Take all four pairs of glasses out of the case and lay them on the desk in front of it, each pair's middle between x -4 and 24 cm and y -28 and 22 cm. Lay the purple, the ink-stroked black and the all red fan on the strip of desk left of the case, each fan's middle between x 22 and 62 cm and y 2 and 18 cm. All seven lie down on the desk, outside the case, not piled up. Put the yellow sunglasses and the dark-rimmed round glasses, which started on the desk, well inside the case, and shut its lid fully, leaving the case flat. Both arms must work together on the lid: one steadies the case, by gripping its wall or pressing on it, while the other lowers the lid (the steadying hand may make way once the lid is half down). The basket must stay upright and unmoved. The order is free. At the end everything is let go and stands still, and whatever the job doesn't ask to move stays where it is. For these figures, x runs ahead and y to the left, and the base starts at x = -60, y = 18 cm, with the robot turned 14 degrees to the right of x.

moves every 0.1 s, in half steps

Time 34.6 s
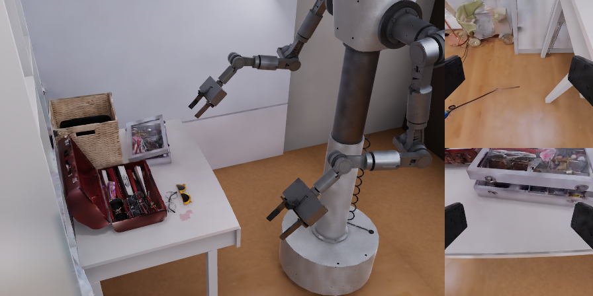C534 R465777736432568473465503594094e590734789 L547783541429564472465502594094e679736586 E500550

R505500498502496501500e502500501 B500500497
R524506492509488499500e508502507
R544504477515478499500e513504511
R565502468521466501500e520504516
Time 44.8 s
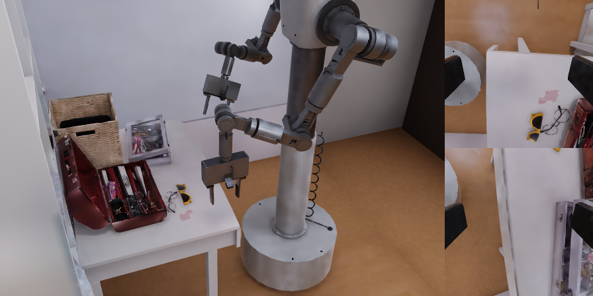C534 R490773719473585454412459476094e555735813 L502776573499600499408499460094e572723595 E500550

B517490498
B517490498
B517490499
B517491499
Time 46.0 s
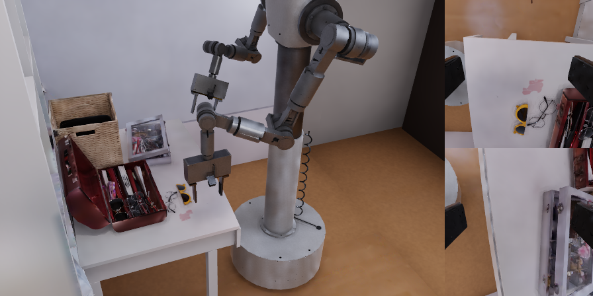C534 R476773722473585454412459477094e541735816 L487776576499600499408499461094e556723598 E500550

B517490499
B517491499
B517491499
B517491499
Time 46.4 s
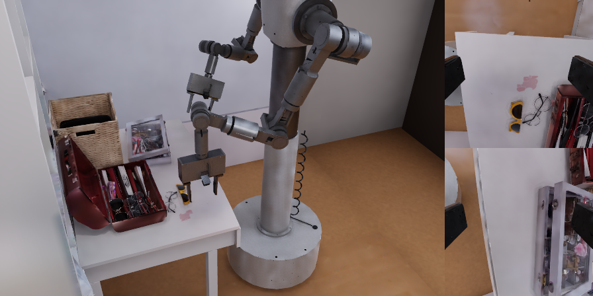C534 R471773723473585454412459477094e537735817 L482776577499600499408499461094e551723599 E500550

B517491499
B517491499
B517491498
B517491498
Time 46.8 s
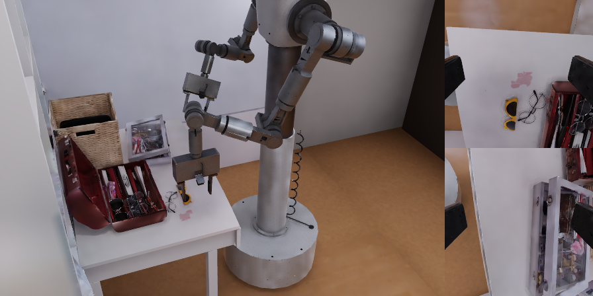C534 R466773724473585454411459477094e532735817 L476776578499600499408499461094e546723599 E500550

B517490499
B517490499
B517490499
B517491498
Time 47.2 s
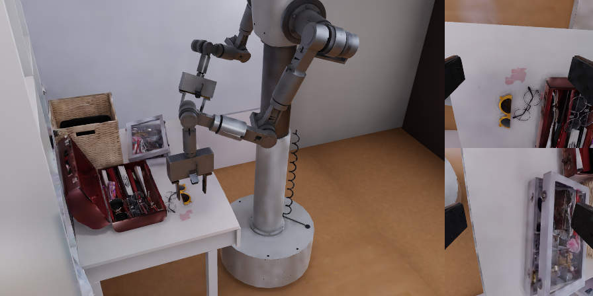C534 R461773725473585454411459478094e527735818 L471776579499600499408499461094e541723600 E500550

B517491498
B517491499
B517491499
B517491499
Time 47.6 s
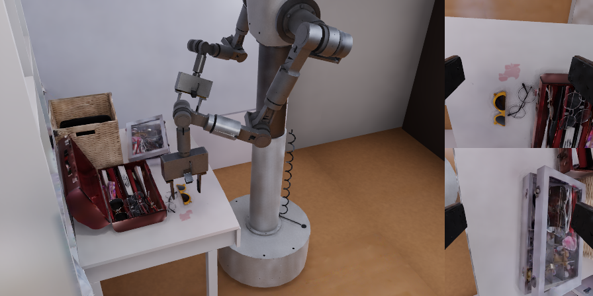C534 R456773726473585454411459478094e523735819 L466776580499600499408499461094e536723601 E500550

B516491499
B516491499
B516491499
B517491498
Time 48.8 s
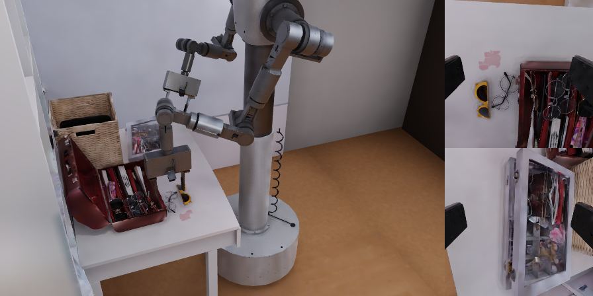C534 R442773730472585454411459478094e509735822 L451776583499600499407499462094e521723604 E500550

B517491499
B517491499
B517490499
B517490498
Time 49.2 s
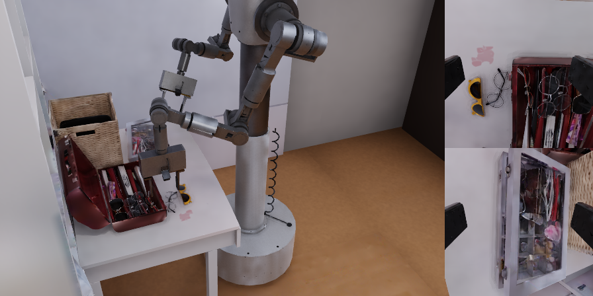C534 R437773731472585455411459479094e504735823 L446776584499600499407499462094e516723605 E500550

B517490498
B517491498
B517491499
B517491499
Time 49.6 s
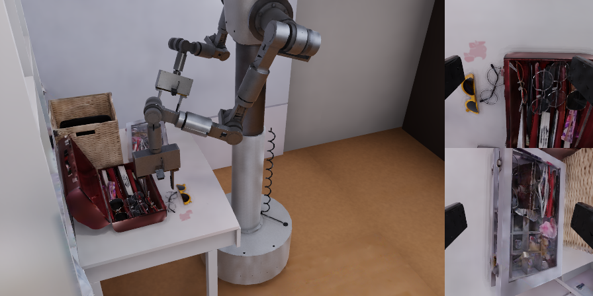C534 R433773732472585455411459479094e501735824 L441776585499600499407499463094e511723606 E500550

B517491499
B517491499
B517491499
B517491499
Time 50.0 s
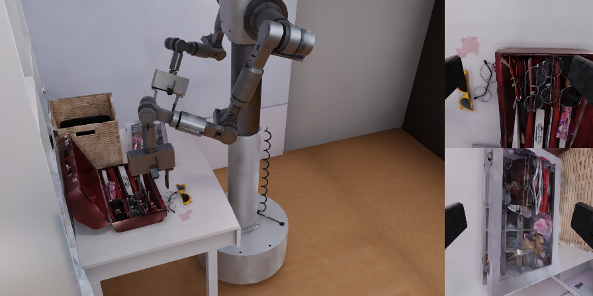C534 R427773733472585455411459479094e495735825 L435776586499600499407499463094e505723607 E500550

B517490499
B517490498
B517490498
B517491498
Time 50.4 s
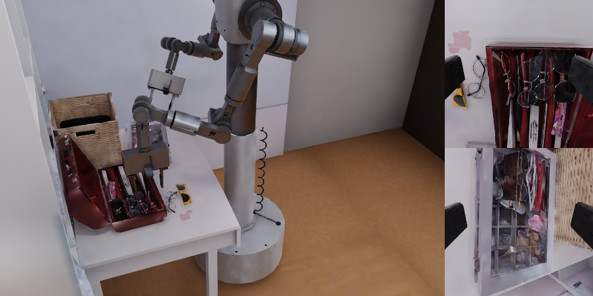C534 R423773734472585455411459479094e491735826 L430776588499600499407499463094e500723608 E500550

B517491499
B517491499
B517491499
B517491499
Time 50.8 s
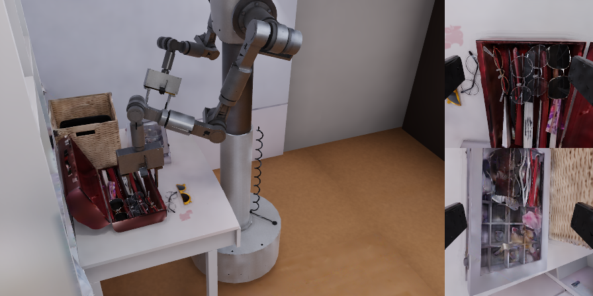C534 R418773735472585455411459479094e486735827 L425776589499600499407499463094e495723609 E500550

B517491499
B517491499
B512493499
B508495499
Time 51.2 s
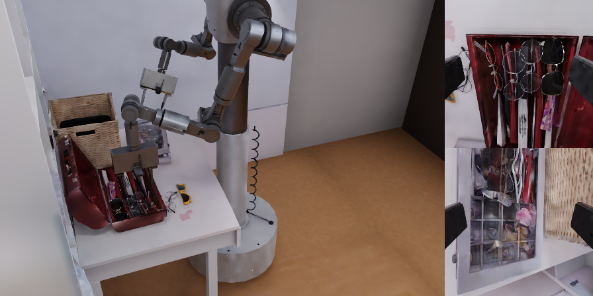C534 R413773737472585455411459480094e482735828 L420776590499600499407499463094e491723610 E500550

hold
hold
hold
hold
L502510509500498500500e504502501
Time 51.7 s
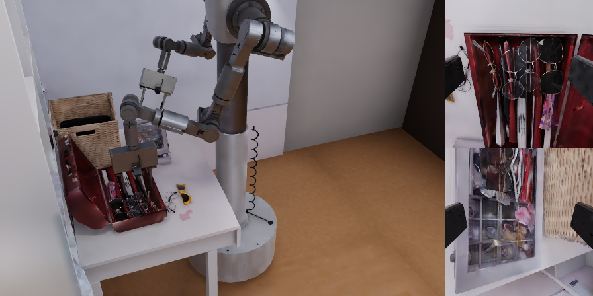C534 R413773737472585455411459480094e481735828 L419776590499600499407499463094e491724610 E500550

L501538532500492500500e517510507
L506572560498486499500e532520513
L516590582499484498500e543524518
L522592591502486499500e546524519
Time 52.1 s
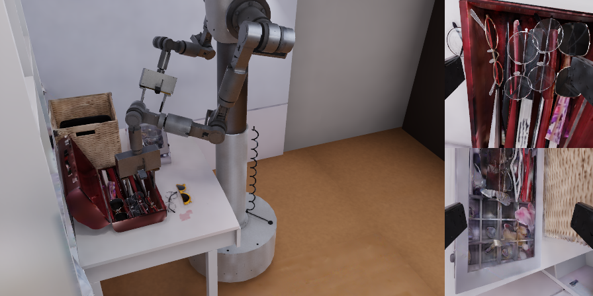C534 R413773737472585455411459480094e481735828 L421791603500600498412499453094e496727613 E500550

L525580582502488501500e543522518
L520552554502492501500e530514513
L510520522e511506505
L505506505
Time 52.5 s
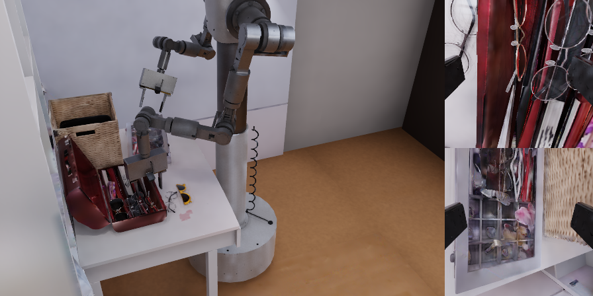C534 R413773737472585455411459480094e481735828 L425801614500600500414500449094e502730615 E500550

hold
hold
hold
L500506500500500500460
L501512502500502500460
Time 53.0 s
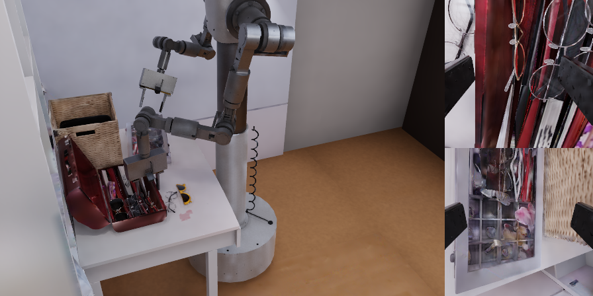C534 R413773737472585455411459480094e481735828 L425801614500600500414500449067e502730615 E500550

L503516503500502500460
L503516505500502500462e504502478
L503516505500502500477e503500474
L504516501498504499492
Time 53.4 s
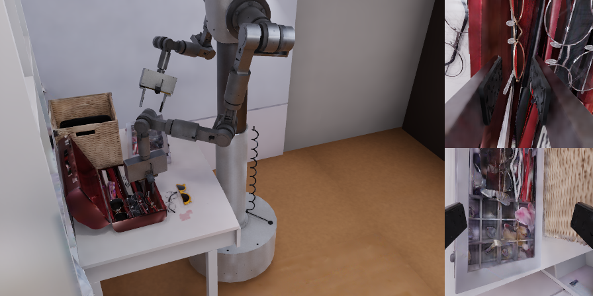C534 R413773737472585455411459480094e481735828 L424804615499600500413499450023e503730612 E500550

L503516503
L503516503
L502522501
L500528500e501500482
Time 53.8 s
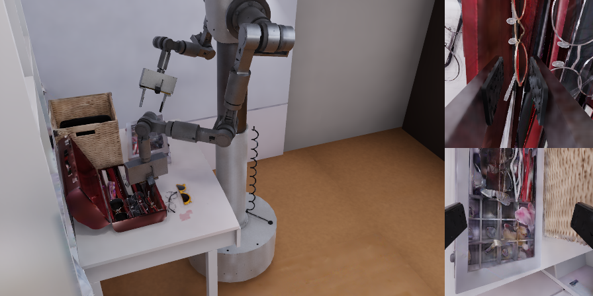C534 R413773737472585455411459480094e481735828 L425808615499600499413499451022e503730612 E500550

L500528500e500498479
L501526498
L500518500
L500510500
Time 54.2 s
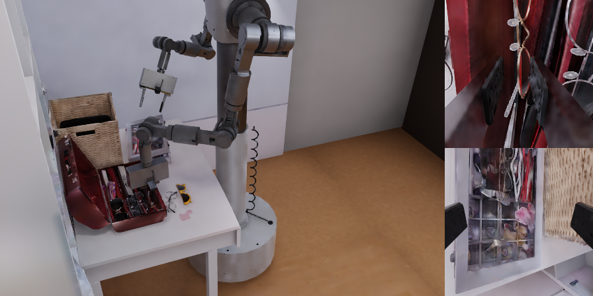C534 R413773737472585455411459480094e481735828 L425813615500600499413499451021e503730610 E500550

L499508502
L499504502502502501479
L500500500502502501479e501500490
hold
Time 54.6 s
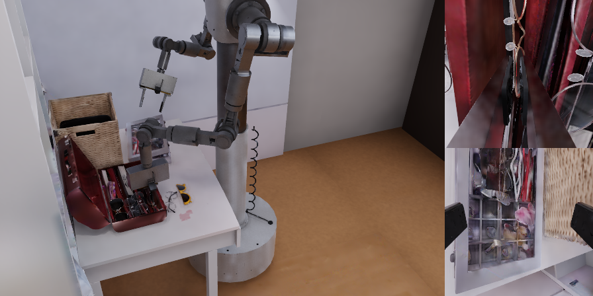C534 R413773737472585455411459480094e481735828 L426814615500600500412500452005e504730609 E500550

hold
hold
L502480501
L500458500
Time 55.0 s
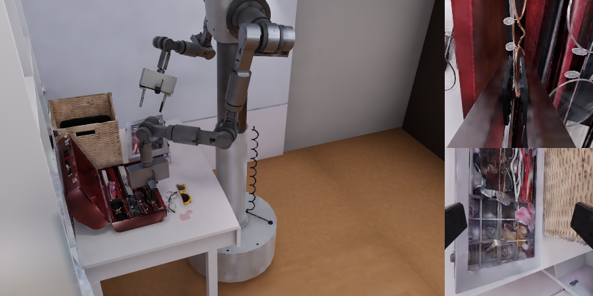C534 R413773737472585455411459480094e481735828 L426811615500600500412500452005e504731609 E500550

L506438500
L513426499
L545434496
L574444494
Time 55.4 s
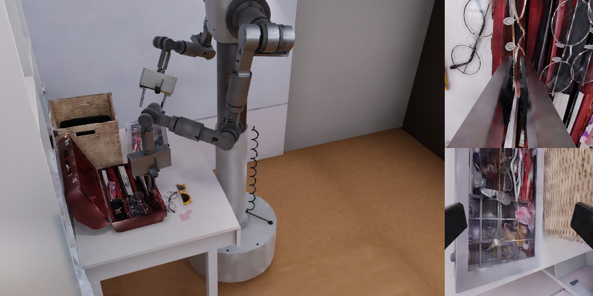C534 R413773737472585455411459480094e482735828 L431796615499600500412499452005e506732608 E500550

L551474496
L515496498
hold
hold
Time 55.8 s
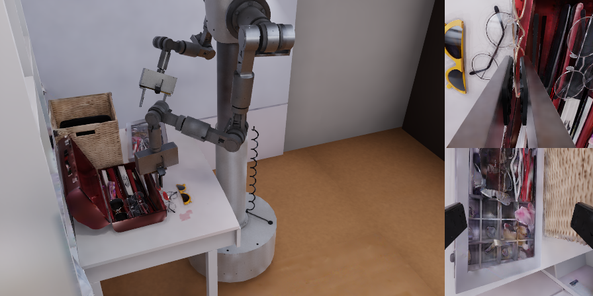C534 R413773737472585455411459480094e482735828 L436795615500600500412500452005e513733607 E500550

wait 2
L528512497501500496496e520506497
L600542491504498487496e572516489
L681566485508498479496e632522481
L719566480509500475496e661516474
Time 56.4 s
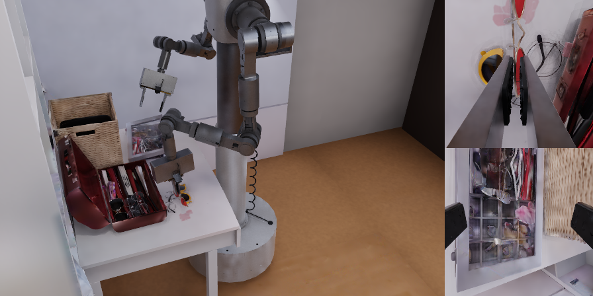C534 R413773738471585455411459480094e482735828 L460803612509599504413510452005e528736605 E500550

L704548484507502475496e646502476
L639526491504502485496e597496486
L559510496502500494496e543496493
L511502499
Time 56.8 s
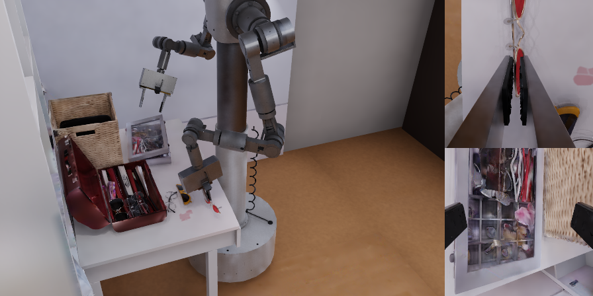C534 R413773737472585455411459480094e481735828 L486809610520598506414520453005e548736602 E500550

hold
hold
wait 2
L500512500
L500524500
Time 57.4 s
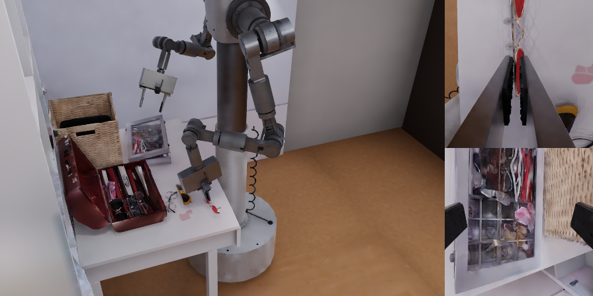C534 R413773737472585455411459480094e481735828 L486810610519598507414520452005e548736602 E500550

L500528500
L500528500
L500528500
L500522500
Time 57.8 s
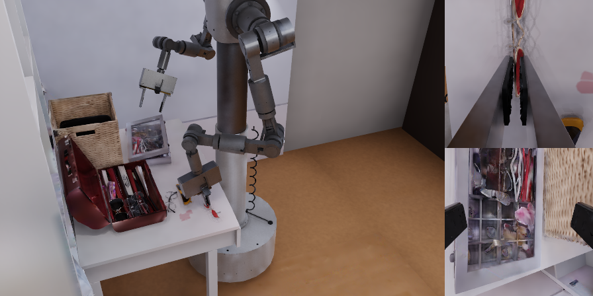C534 R413773737472585455411459480094e481735828 L485816610519598507414520452005e548736602 E500550

L500512500
L500508500
L500504500500500500520
L500502500500500500520
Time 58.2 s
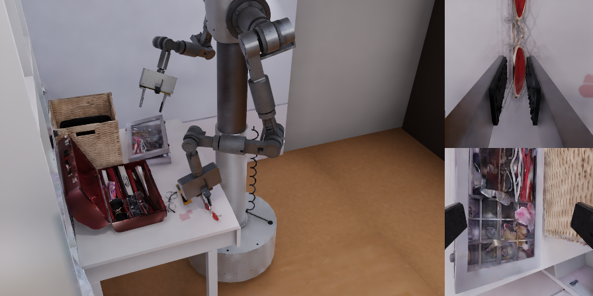C534 R413773737472585455411459480094e481735828 L485817610519598507414520452016e548736602 E500550

L500500500500500500508
hold
hold
hold
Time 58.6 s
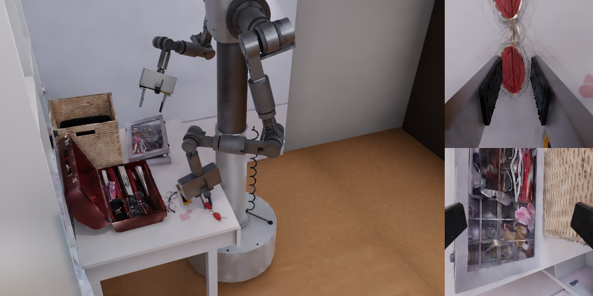C534 R413773737472585455411459480094e481735828 L485817610519598507414520452024e548736602 E500550

L500482500
L500464500
L492450500502504501538
L483442501501508502538
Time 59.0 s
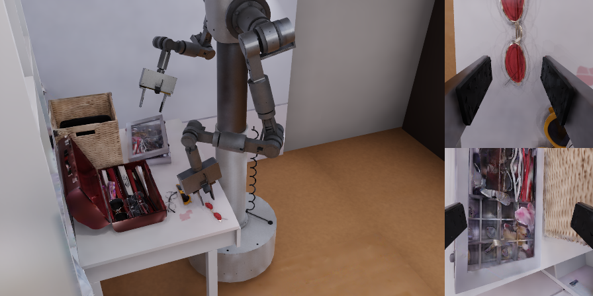C534 R413773737472585455411459480094e481735828 L485809611519598507414520454052e546736601 E500550

L462448502499518504519
L445458503500526506500
L437460503500528508500
L439462503500528506500e446498493
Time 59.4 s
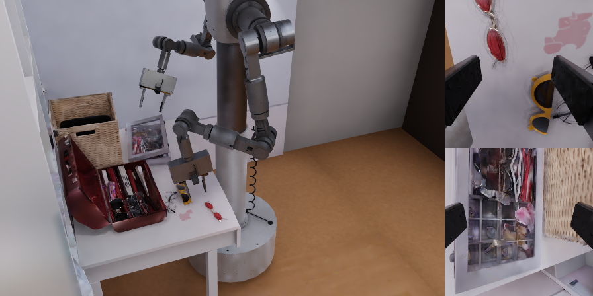C534 R413773737472585455411459480094e481735828 L474800611516599503406516471062e537736598 E500550

L464478502501516504500e468500501
L489496501
hold
hold
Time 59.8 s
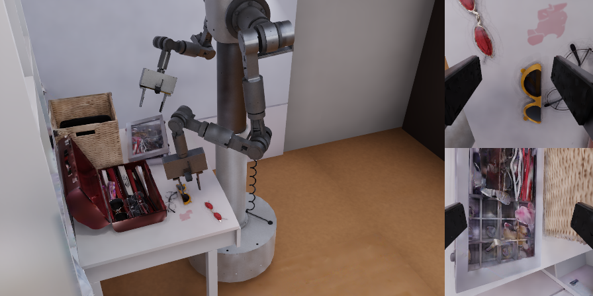C534 R413773737472585455411459480094e482735828 L469797611514599503404514476062e533735598 E500550

hold
L487502503500504500500e489500501
L451510505501514502500e460498503
L404518508502528507500e426494504
L363518513503538511500e396486506
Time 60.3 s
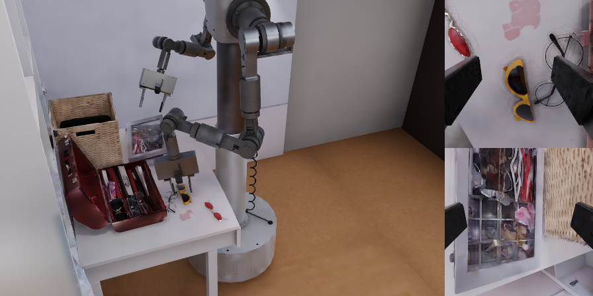C534 R413773737472585455411459480094e481735828 L456801612512599502401512491062e522734599 E500550

L340512515502542513500e379476509
L335502511502546513500e374466510
L339492510501546513500e376458511
L362488509499538512500e395456510
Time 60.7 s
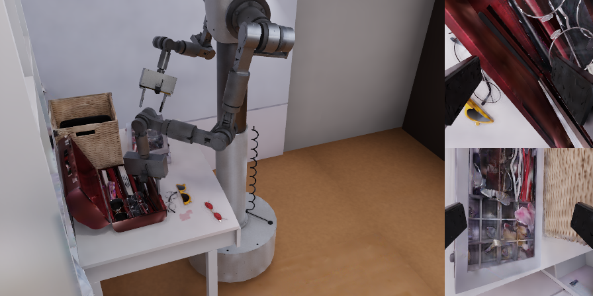C534 R413773737472585455411459480094e481735828 L423802615503600500403503525062e498727601 E500550

L390484506497530510500e419460508
L435488502498518506500e451474505
L475494501499506502500e481490501
L494498500
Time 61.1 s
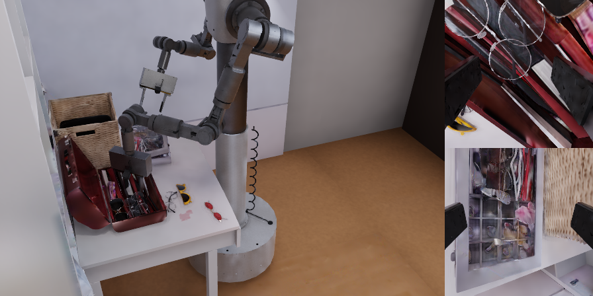C534 R413773737471585455411459480094e482735828 L410799616499600499407500537062e487722602 E500550

hold
hold
hold
L505512497
L509522496
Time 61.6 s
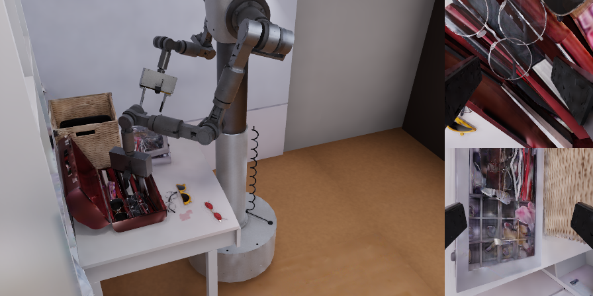C534 R413773737471585455411459480094e482735828 L410800616499600499407500536062e487722602 E500550

L511526497
L507518498
L502518499
L500526500
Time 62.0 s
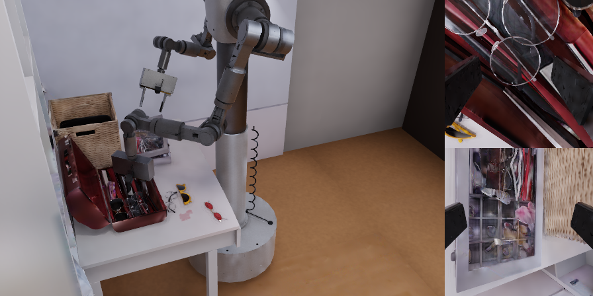C534 R413773737471585455411459480094e482735828 L412805616500600499407500536062e489723602 E500550

L500528500
L500526500
L500516500
L500510500
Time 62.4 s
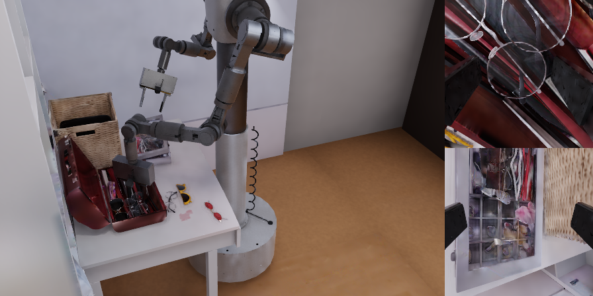C534 R413773737471585455411459480094e482735828 L412809615500600499407500536062e489723602 E500550

L498508499
L500504500500500500479
L500500500500500500479
L500500500500500500491
